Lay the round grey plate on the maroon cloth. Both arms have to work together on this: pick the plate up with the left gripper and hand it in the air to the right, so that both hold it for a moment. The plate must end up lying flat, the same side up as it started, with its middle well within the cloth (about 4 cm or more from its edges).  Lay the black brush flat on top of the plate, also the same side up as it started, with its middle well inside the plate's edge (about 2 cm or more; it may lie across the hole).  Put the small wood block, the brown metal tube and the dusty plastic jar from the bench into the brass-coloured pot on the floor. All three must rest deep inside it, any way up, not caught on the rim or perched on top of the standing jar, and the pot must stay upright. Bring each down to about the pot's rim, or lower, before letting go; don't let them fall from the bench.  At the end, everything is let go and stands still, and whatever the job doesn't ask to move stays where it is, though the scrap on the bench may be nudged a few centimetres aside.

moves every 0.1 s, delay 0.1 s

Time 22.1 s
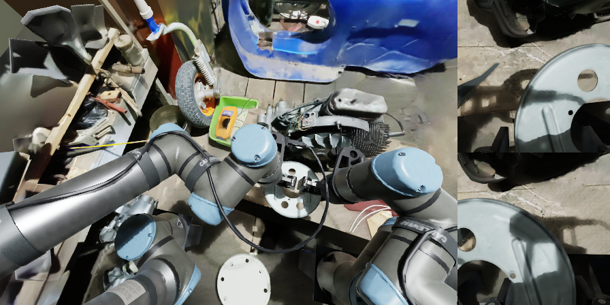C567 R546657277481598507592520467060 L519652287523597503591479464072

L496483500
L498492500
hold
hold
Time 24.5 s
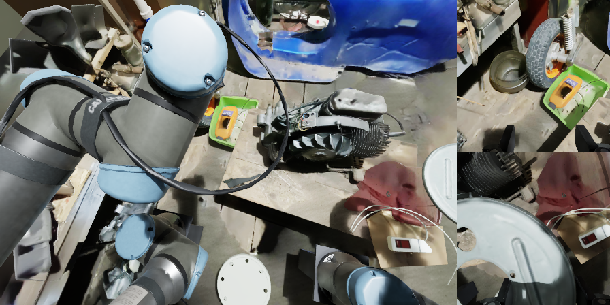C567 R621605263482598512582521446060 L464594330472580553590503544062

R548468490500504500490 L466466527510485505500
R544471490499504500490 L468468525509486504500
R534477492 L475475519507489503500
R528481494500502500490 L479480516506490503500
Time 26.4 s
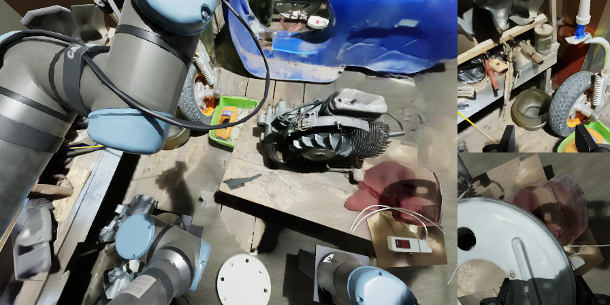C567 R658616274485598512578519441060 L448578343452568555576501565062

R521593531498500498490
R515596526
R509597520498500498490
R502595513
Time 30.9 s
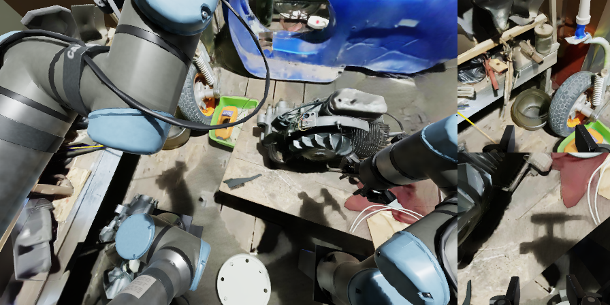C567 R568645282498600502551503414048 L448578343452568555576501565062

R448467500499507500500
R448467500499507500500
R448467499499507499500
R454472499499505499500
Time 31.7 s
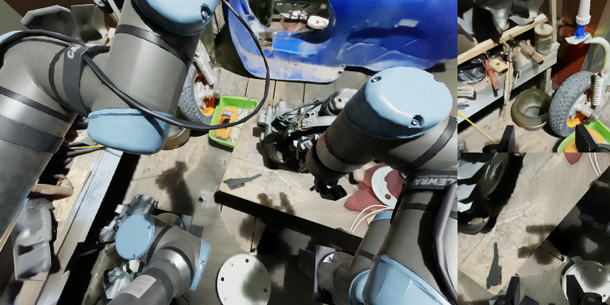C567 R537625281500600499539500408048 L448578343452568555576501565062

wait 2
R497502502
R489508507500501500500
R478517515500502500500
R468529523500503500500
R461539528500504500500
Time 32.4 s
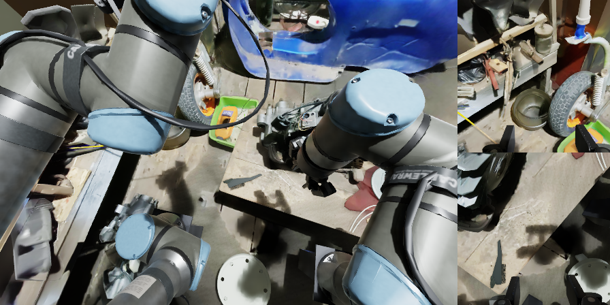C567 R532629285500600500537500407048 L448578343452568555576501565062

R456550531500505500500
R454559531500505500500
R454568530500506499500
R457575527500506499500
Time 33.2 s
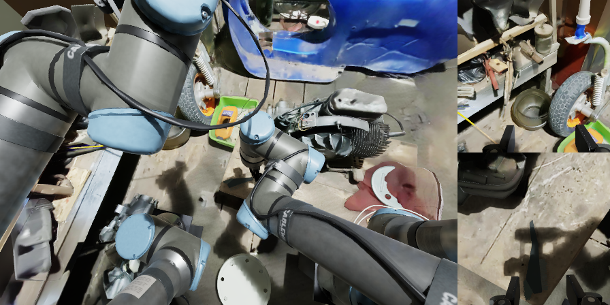C567 R502676304500600500525500403048 L448578343452568555576501565062

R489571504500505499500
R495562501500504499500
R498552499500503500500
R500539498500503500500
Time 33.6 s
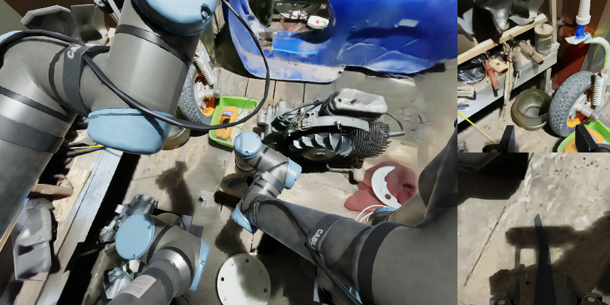C567 R498701306500600500519500402048 L448578343452568555576501565062

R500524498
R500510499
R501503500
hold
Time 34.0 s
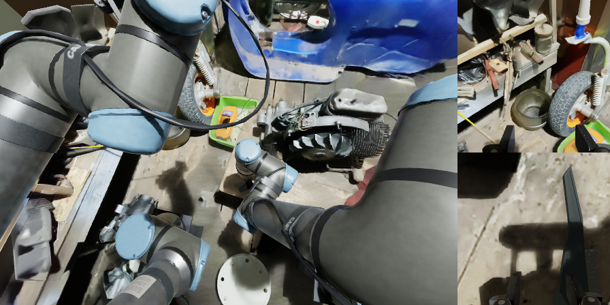C567 R498709306500600500517500401048 L448578343452568555576501565062

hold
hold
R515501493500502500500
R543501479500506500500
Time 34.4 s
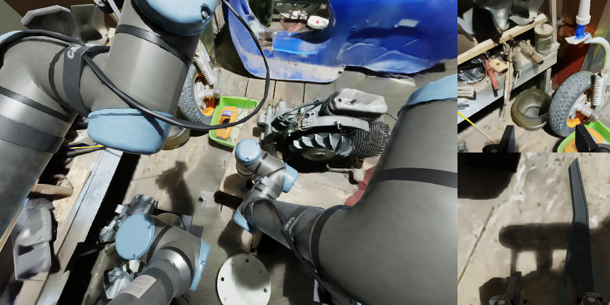C567 R499710305500600500516500401048 L448578343452568555576501565062

R554500473500508500500
R535499483500505500500
R510499496
hold
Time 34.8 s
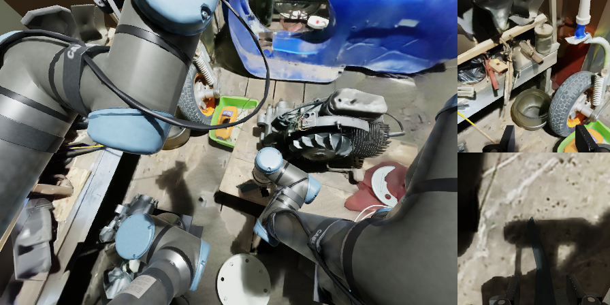C567 R513710298500600500510500400048 L448578343452568555576501565062

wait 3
R500500500
R500501500
R500502500
R501503500500499500500
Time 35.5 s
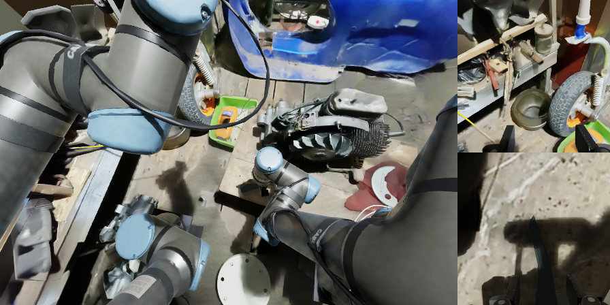C567 R513710298500600500510500400048 L448578343452568555576501565062

R502504499
R502503499
R502503499
R501503499
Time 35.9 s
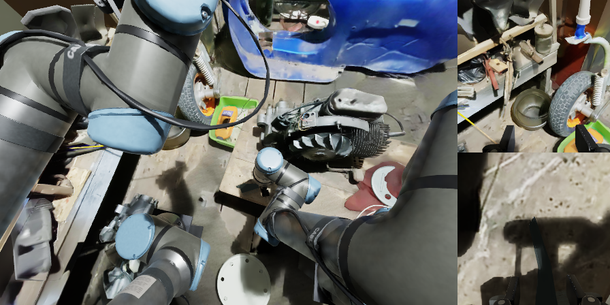C567 R513711298500600500511500401048 L448578343452568555576501565062

R501503499501499500500
R501503499
R502503499
R501503499
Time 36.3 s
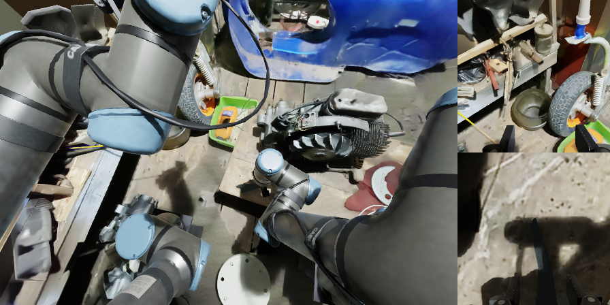C567 R513711298500600501511501401048 L448578343452568555576501565062

R501503499
R501504499
R501503499
R501503499
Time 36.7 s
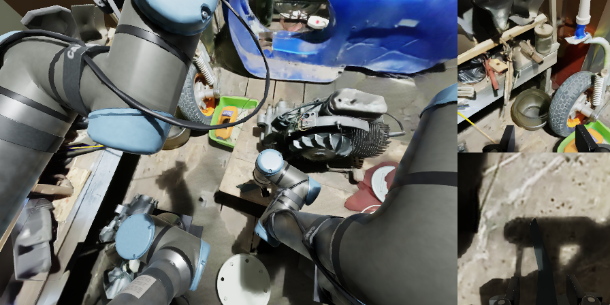C567 R513712298500600501511501401048 L448578343452568555576501565062

R501502499
R501502499
hold
hold
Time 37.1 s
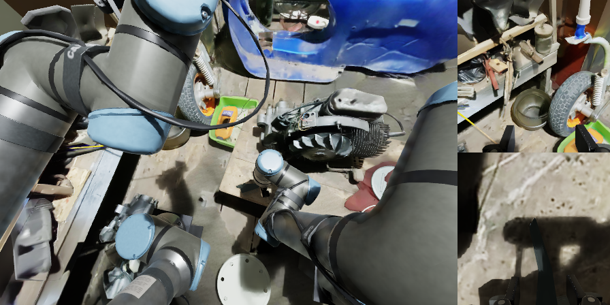C567 R513713298500600501511501401048 L448578343452568555576501565062

hold
R500501500
R500501500
hold
R500501500
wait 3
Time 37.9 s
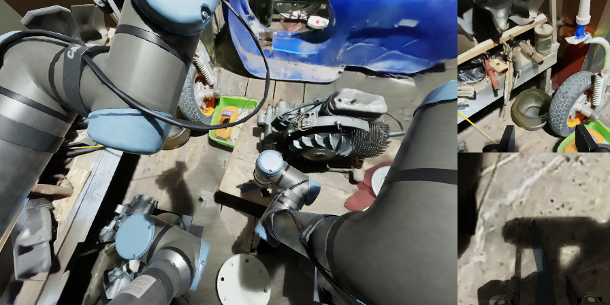C567 R513713298500600501511501401048 L448578343452568555576501565062

R500501500
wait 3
R500501500
hold
hold
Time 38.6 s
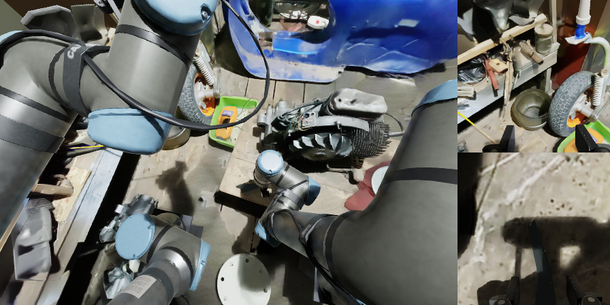C567 R513713298500600501511501401048 L448578343452568555576501565062

hold
R500501500
hold
hold
R500501500
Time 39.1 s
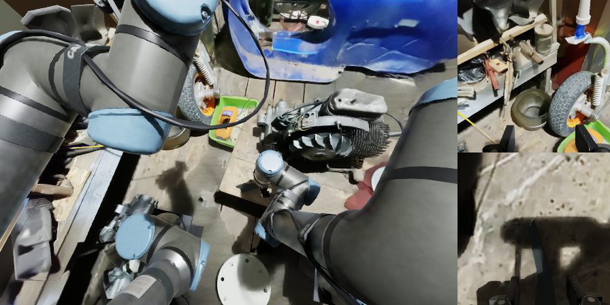C567 R513714298500600501511501401048 L448578343452568555576501565062

hold
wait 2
R500501500
hold
hold
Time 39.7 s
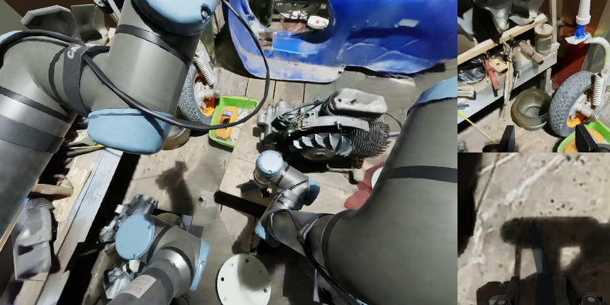C567 R513714298500600501511501401048 L448578343452568555576501565062

hold
R500501500
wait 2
R500501500
hold
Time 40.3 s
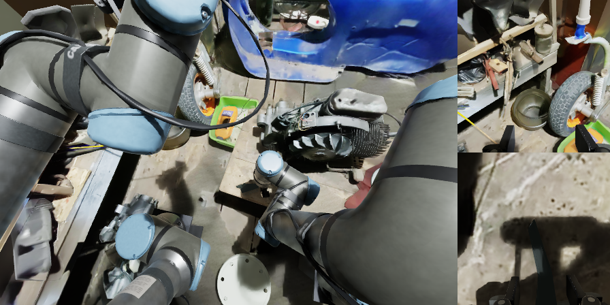C567 R513714298500600501511501401048 L448578343452568555576501565062

R500500500
hold
hold
R499499501
hold
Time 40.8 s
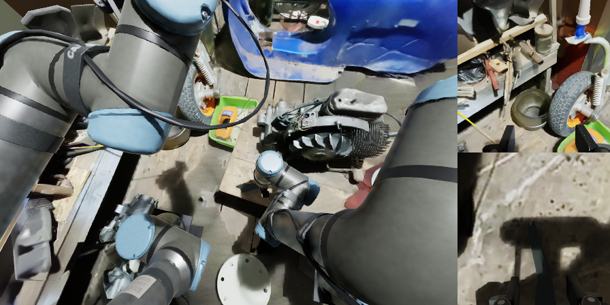C567 R513714298500600501511501401048 L448578343452568555576501565062

R499497500500500500495
R499496500500500501495
R499496501500500501460
R500498501500500500460
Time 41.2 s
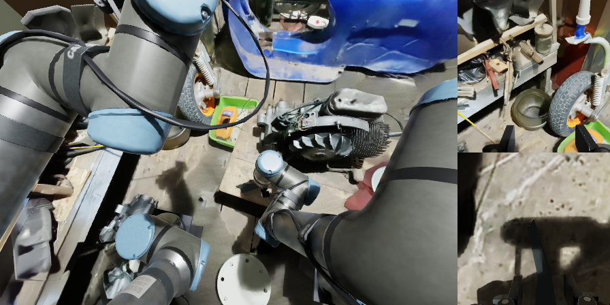C567 R513714298500600501511501401043 L448578343452568555576501565062

R500498500500500500460
R499498501501500500474
R498498501501500501483
R499499500500500500483
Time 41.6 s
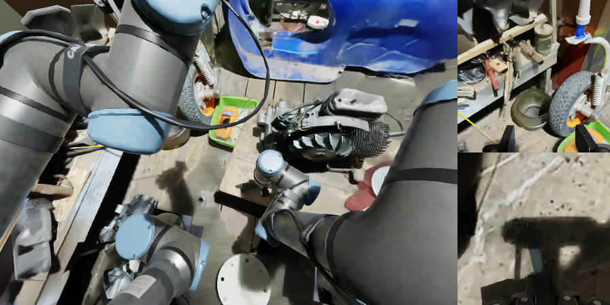C567 R513713298500600501512501401017 L448578343452568555576501565062

R500497499500500500483
R500494498
R499488497
R499486495
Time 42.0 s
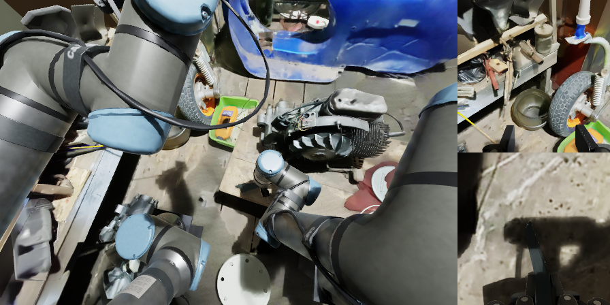C567 R513712298500600501512501401017 L448578343452568555576501565062

R498482495
R499480495
R499485497
R500494498
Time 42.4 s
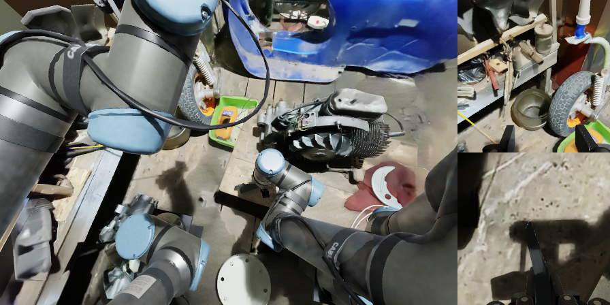C567 R513705296500600501512501401017 L448578343452568555576501565062

hold
hold
hold
hold
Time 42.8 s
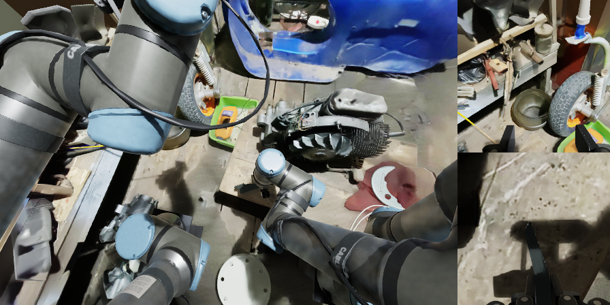C567 R513704296500600501512501401017 L448578343452568555576501565062

R506491494
R513482487
R525469481
R534465480500501500490
R544463484500503500490
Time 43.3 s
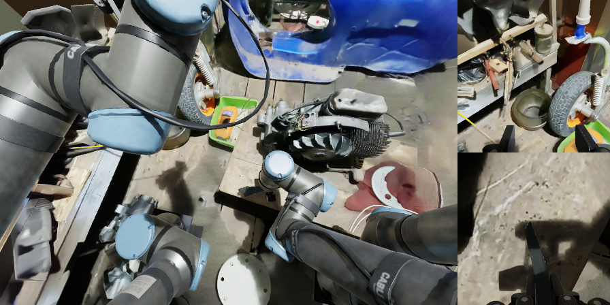C567 R519697291500600501511501401017 L448578343452568555576501565062

R548466489500504500490
R551467491500504501490
R551467491500504501490
R551466491500504501490
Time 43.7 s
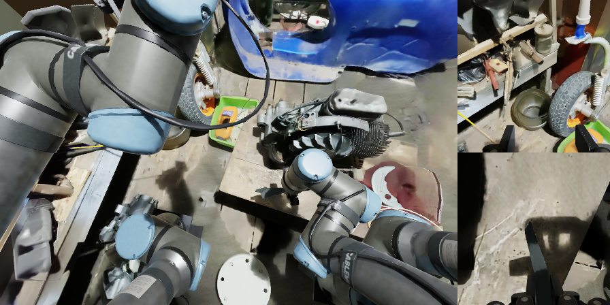C567 R537685286500600501507501400017 L448578343452568555576501565062

R551467491500504500490
R551467491500504500490
R550466492500504500490
R550466492501504500490
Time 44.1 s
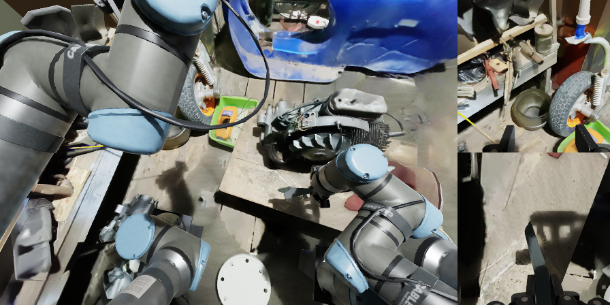C567 R556673283500600501502501400017 L448578343452568555576501565062

R551466492501504501490
R551466491501504501490
R551466492500504501490
R550465491500504500490
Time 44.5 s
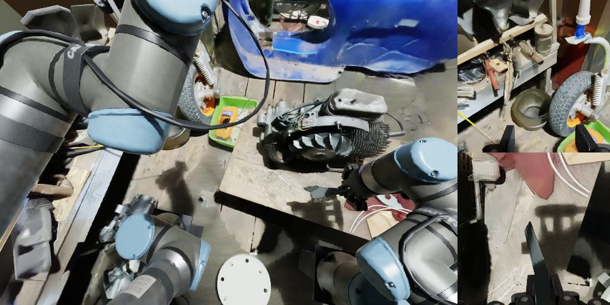C567 R575661279500600501496501400017 L448578343452568555576501565062

R551466492500504500490
R551466491500504500490
R551466492500504500490
R551466491500504500490
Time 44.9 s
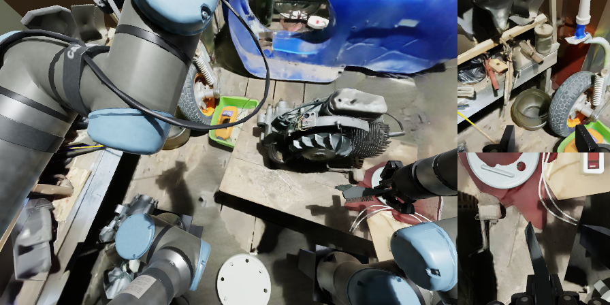C567 R594649276500600501491501400017 L448578343452568555576501565062

R551467491500504500490
R551467491500504500490
R551467491500504500490
R551466491501504500490
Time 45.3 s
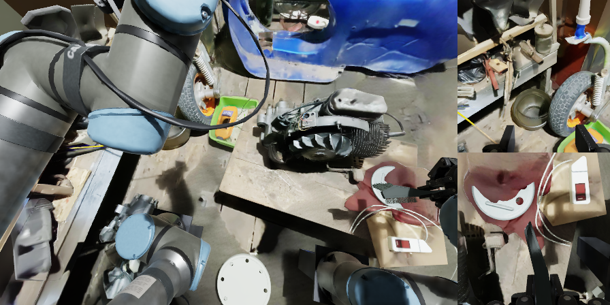C567 R613636273500600501486501401017 L448578343452568555576501565062

R551467491501504501490
R544471493500503501490
R538476494500502500490
R521486497
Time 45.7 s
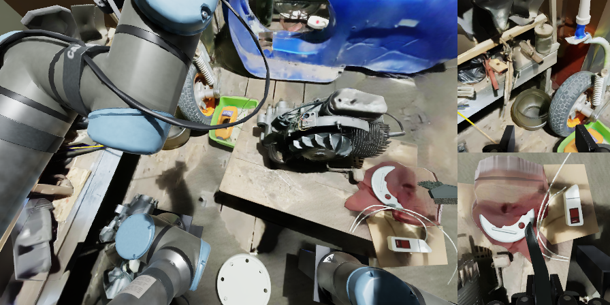C567 R630625269500600501482501402017 L448578343452568555576501565062

R510494498
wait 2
R501502502
R506509509
R512520518
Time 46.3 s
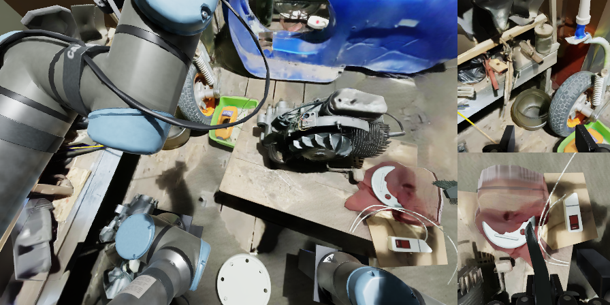C567 R634623269500600501481501402017 L448578343452568555576501565062

R517533527
R521545532
R524556534
R525564533
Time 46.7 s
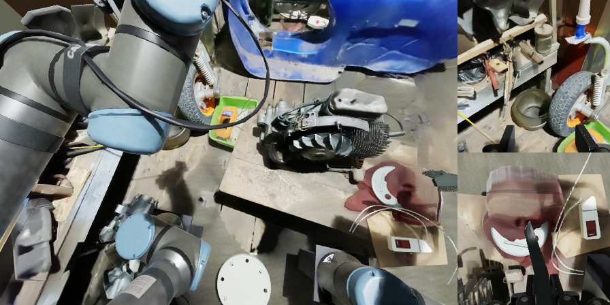C567 R641636279500600502481502402017 L448578343452568555576501565062

R524572531
R522577527
R519580521
R516580514
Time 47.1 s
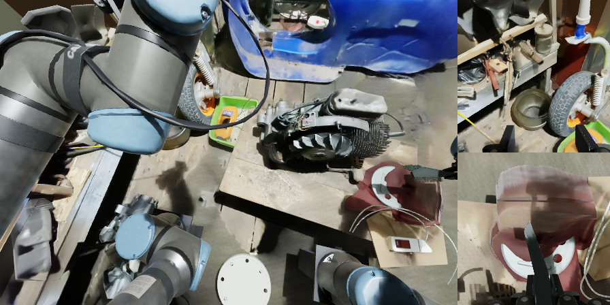C567 R649662291501600502481502402017 L448578343452568555576501565062

R512579507
R509574502
R505567497
R502557494
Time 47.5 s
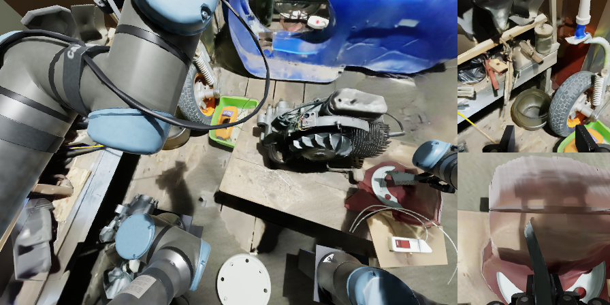C567 R654690294501600501481502402017 L448578343452568555576501565062

R500547492
R499535493
R499521495
R499509498
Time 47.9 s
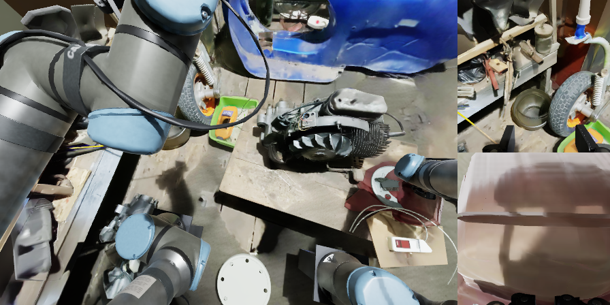C567 R654706291500600501481501402017 L448578343452568555576501565062

R500502499
hold
hold
hold
R500501500500500501525
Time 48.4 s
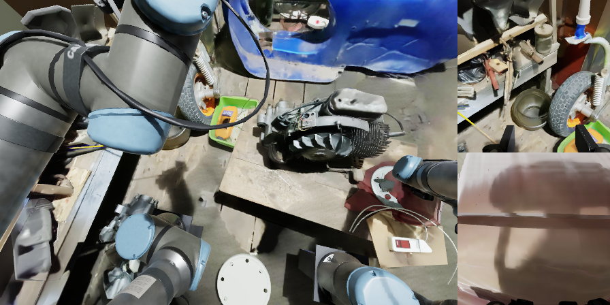C567 R654708291500600501481501402017 L448578343452568555576501565062

R500501500500500501525
R500500500500500500525
R500499501500500500516
hold
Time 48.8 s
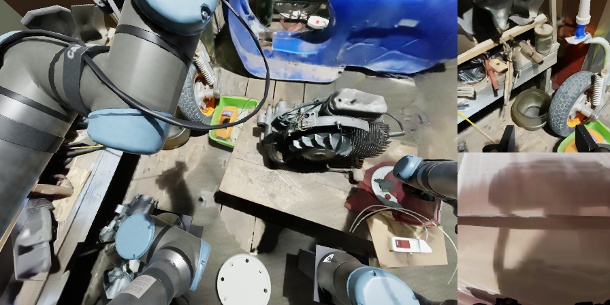C567 R654708291500600501481501402040 L448578343452568555576501565062

hold
hold
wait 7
R500487500
R500474500
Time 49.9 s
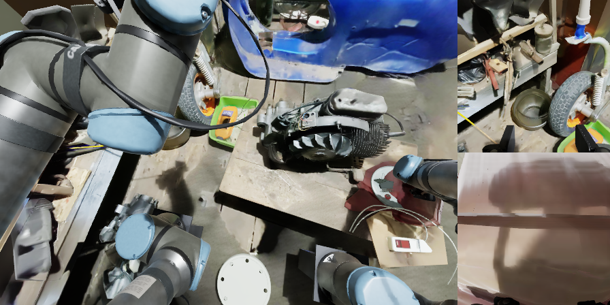C567 R654707291500600501481501402042 L448578343452568555576501565062

R494457496
R488450491
R477448484
R471451479
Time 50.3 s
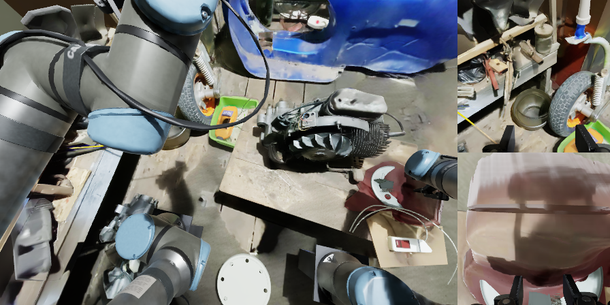C567 R651692289500600501481501402042 L448578343452568555576501565062

R466454476
R466453476
R466454476
R467454476
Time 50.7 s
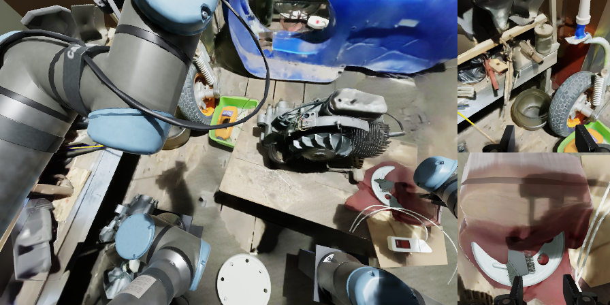C567 R639674281500600501481501402042 L448578343452568555576501565062

R468456477
R469457478
R474465482
R480471486
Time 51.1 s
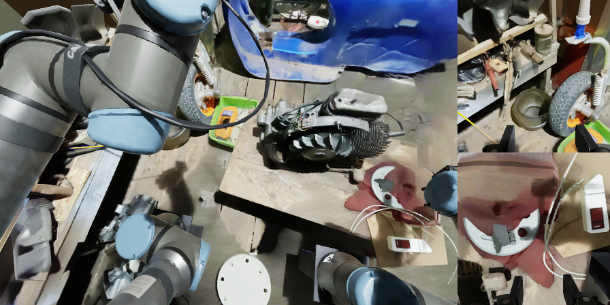C567 R628658272499600501481501402042 L448578343452568555576501565062

R490486493
R497494498
hold
hold
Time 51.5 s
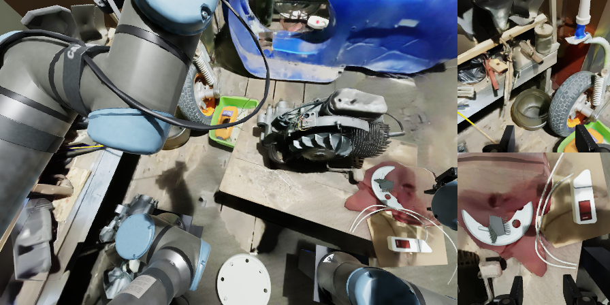C567 R624652270499600501481501402042 L448578343452568555576501565062

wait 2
L499502507501499500500
L495508525501495501500
L488517550502491503500
L478529573503486505500
